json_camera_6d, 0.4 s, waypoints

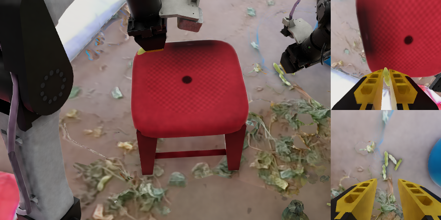R 359 -127 784, -2 26 97, 91 -38 13, 42. L -18 -135 581, 19 51 84, 0 85 -52, 11. Camera 687, -6 -54 -84
{"right": {"position": [0.359, -0.127, 0.784], "rotation": [-0.404, -0.887, 0.225, 0.915, -0.384, 0.125], "gripper": 0.042}, "left": {"position": [-0.018, -0.135, 0.581], "rotation": [0.982, -0.099, -0.163, -0.001, 0.852, -0.523], "gripper": 0.011}}

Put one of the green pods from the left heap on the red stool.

{"right": {"position": [0.352, -0.115, 0.806], "rotation": [-0.403, -0.883, 0.240, 0.914, -0.377, 0.148], "gripper": 0.040}, "left": {"position": [0.002, -0.139, 0.582], "rotation": [0.977, -0.087, -0.196, -0.027, 0.858, -0.514], "gripper": 0.008}}
